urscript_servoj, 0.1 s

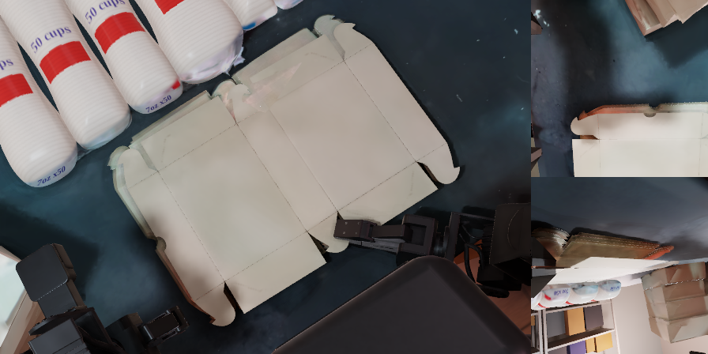R joints -16 -67 97 -117 42 23 -41, 223 -120 37, 68 71 -18, 25 1 97, 2. L joints -95 78 -116 -145 156 21 66, 229 180 170, 0 -17 -98, 0 -98 17, 97. Camera 165 50 1074, 17 -11 -98, -53 -85 0
servoj([-0.2870, -1.1655, 1.6933, -2.0416, 0.7312, 0.3972, -0.7101]) # right
rq_move(250) # right
servoj([-1.6614, 1.3599, -2.0274, -2.5237, 2.7292, 0.3716, 1.1594]) # left
rq_move(22) # left

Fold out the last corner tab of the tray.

servoj([-0.3039, -1.1563, 1.6808, -2.0254, 0.7167, 0.3785, -0.7080]) # right
rq_move(253) # right
rq_move(25) # left
